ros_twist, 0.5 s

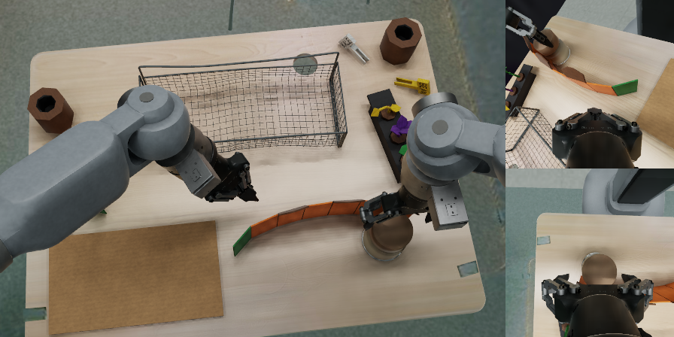R 319 -220 78, -13 3 -99, -2 100 4, 102. L 396 9 63, -15 -48 -86, -49 79 -36, 0. Camera 100 46 1077, 33 -4 -94, -11 -99 0

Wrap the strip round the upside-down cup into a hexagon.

right_twist: {linear: {x: 0.003, y: -0.002, z: -0.002}, angular: {x: -0.03, y: -0.24, z: 0.65}}
right_gripper: {position: 0.102}
left_twist: {linear: {x: 0.000, y: 0.000, z: 0.000}, angular: {x: 0.00, y: 0.00, z: 0.00}}
left_gripper: {position: 0.000}
